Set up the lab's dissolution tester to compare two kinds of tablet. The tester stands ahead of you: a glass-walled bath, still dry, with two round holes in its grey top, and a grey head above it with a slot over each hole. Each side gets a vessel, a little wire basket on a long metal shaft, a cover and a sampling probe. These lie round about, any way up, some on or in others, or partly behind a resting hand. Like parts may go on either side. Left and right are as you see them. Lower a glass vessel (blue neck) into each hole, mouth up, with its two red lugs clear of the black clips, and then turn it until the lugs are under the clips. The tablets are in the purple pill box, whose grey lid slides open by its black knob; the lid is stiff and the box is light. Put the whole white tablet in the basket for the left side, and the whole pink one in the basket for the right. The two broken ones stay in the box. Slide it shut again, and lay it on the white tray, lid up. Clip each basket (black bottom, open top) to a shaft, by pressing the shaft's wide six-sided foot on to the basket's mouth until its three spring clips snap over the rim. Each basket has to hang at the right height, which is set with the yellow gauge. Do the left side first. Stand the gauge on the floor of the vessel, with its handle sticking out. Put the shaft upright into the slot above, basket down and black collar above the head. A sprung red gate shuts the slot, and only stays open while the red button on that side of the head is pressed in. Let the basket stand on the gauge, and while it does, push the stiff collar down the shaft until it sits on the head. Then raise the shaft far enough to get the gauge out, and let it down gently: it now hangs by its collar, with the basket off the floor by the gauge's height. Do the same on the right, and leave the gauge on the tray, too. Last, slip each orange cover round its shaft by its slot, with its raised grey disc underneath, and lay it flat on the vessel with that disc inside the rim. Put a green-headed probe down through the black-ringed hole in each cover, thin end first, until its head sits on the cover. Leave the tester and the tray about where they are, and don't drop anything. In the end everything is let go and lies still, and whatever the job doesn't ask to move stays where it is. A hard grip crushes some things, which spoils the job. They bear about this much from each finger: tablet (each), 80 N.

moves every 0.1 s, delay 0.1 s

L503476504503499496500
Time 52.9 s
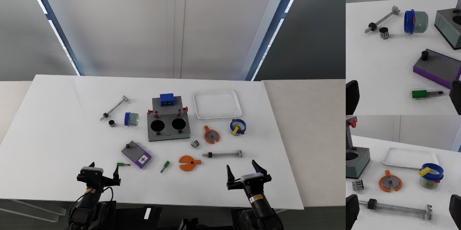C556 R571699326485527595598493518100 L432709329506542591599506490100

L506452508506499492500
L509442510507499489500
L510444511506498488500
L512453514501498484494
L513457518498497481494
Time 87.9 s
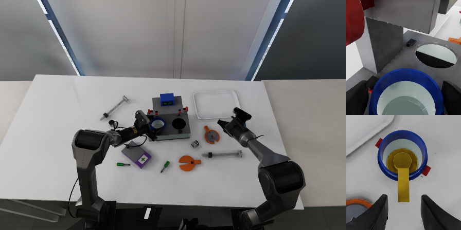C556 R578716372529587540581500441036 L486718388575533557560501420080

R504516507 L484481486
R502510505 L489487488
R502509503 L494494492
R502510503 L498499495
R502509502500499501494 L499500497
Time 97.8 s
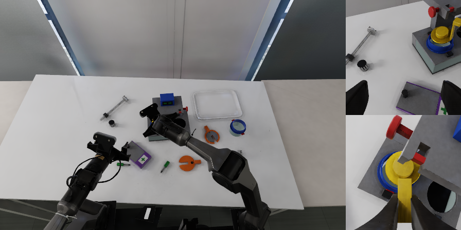C556 R489701374492585552584477550014 L447689348519552583595510472080

hold
R499501498501499500490
R498503496502499499490
R498505497
R497505497
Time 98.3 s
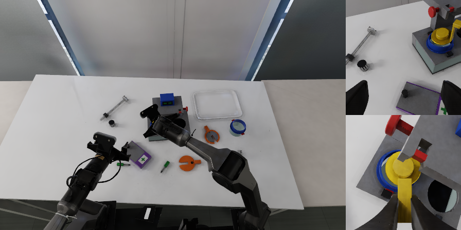C556 R489703374493585553584477549014 L447689348519552583595510472080

R496503497
R495504497
R496505497
R496505497
R498506498499499501490
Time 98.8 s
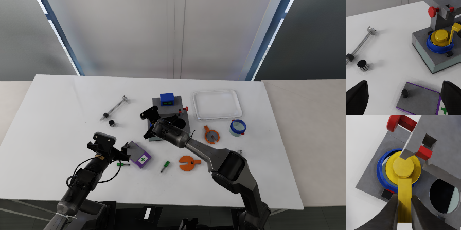C556 R489705373493584554584476549014 L447689348519552583595510472080

R500507500498499503490
R500506500498499503490
R500503500499499503490
R499498499
R498496499
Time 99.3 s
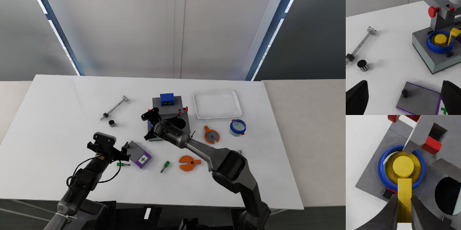C556 R489709374491585552584479550014 L447689348519552583595510472080

R499494498
R499494498
R499495499
R499497499
hold
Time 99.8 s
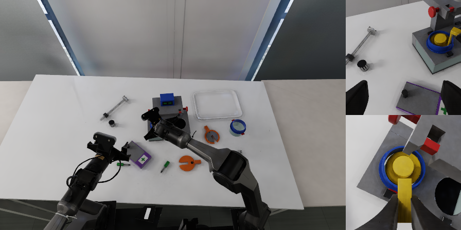C556 R489708373489585552584480550014 L447689348519552583595510472080

hold
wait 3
R502505502497500504490
R504510503494500509490
R506514505492500512490
R507516506492500513490
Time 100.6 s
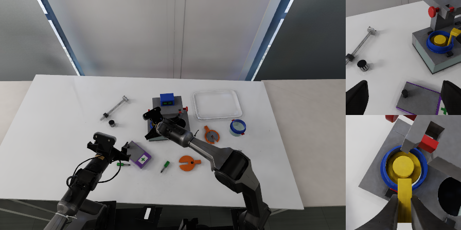C556 R489709374484586549585486551014 L447689348519552583595510472080

R504517504494499510490
R502518502496499507490
R500517501498500504490
R499515501
R499514501
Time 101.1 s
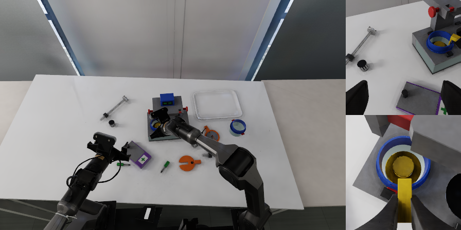C556 R491715375475586543586499551014 L447689348519552583595510472080

R499514501
R500513500
R501510500
R501508501
R500507501
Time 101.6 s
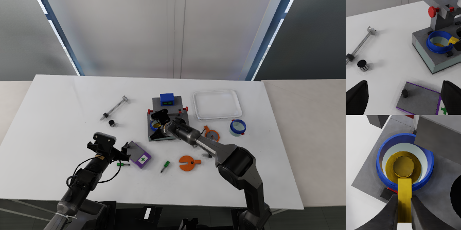C556 R491717375474586543586500552014 L447689348519552583595510472080

R500507501499500499521
R500506501499500499521
R500505501499500499515
R501505501
R501503500
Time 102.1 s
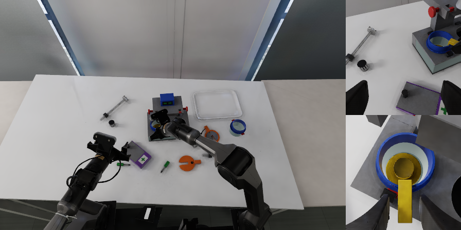C556 R491718375474586543586500552033 L447689348519552583595510472080

hold
hold
R503487494
R507475490
R517467486500501500506
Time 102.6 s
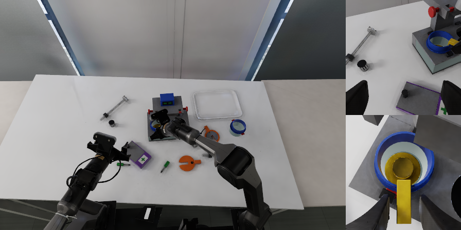C556 R491718375475587543586500551033 L447689348519552583595510472080

R525464485501501500506
R536475489503502500512
R544486495503503498509
R543493499504503498505
R542494505506503498510
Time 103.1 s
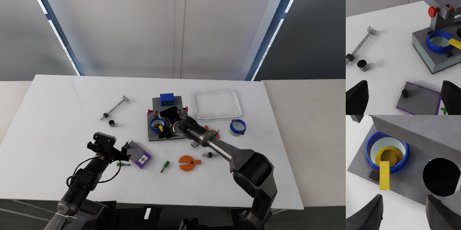C556 R505707371476586546588499547048 L447689348519552583595510472080

R542495508508502499509
R544495510509503499500
R531496507507502499500
R530497507507501499510
R534498508507502499510
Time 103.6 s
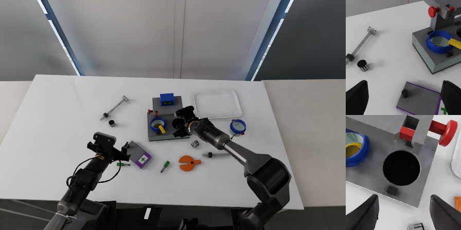C556 R519706374480582554590494543059 L447689348519552583595510472080

R542499510508502499505
R531498507507501499500
R530499506507501499509
R533499506508500498509
R541500507509501498505
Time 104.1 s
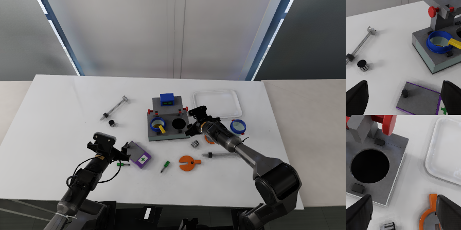C556 R533706377483577561592490539072 L447689348519552583595510472080

R529499504507500499500
R529500503507500499509
R533501502508499498509
R541502502509500498505
R529501500507499498500
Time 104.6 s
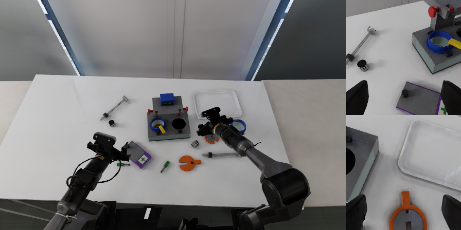C556 R548707380486571569593486534083 L447689348519552583595511472080

R528502498507498498508
R532503496508497499508
R539505495509497499500
R527503495506497499500
R524504491506496501500
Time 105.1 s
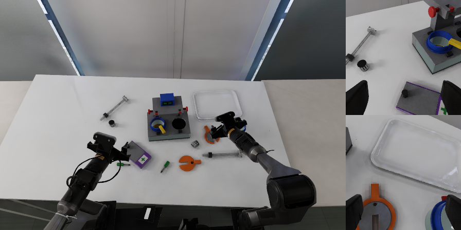C556 R563709379487565575593480532091 L447689348519552583595511472080

R527506486507495503500
R533509482508495504500
R531511477509492507500
R527510473510490511500
R515508477507490510500
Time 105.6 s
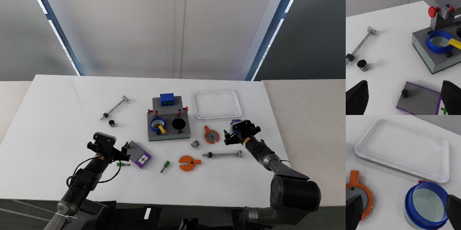C556 R578712374481555581593482533091 L447689348519552583595511472080

R510506481506490513500
R511504485507490516500
R518506495507491516500
R518506503506492513500
R517505510505493509500
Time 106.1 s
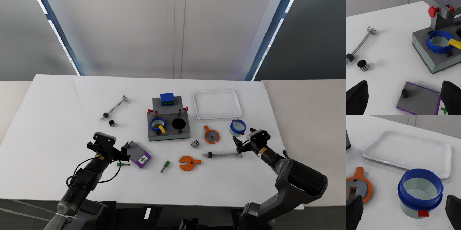C556 R586715369463542583591496542091 L447689348519552583595511472080

R513503509504495506500
R506504509502496504500
R501505509501497502500
R498505509
R496504508
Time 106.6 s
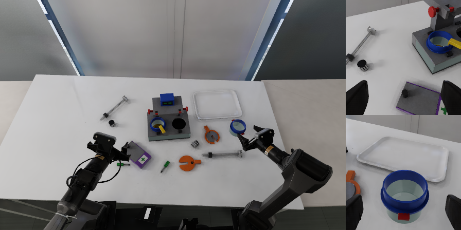C556 R592717374458536583589500546091 L447689348519552583595511472080

R496504508
R497504508
R498504508
R498503508
R497502505
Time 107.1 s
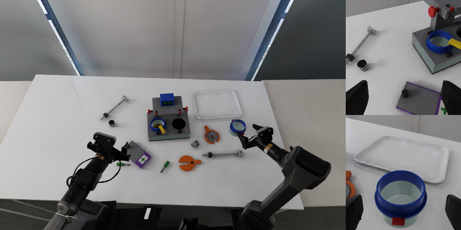C556 R593718377456536583588500547091 L447689348519552583595511472080

R497501503
R497501501
R497502501
R497502500
R497501500
R498501500
